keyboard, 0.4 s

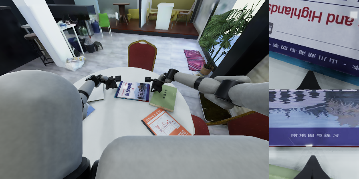R 137 564 521, -39 92 7, 17 0 98, 0. L -157 565 570, 46 85 27, 8 26 -96, 0. Base. Camera 590, 0 72 69, 100 0 0

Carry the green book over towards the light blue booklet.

R> d18 r23 s12 i5 q9 l2 L> d37 r29 s1 i3 e5
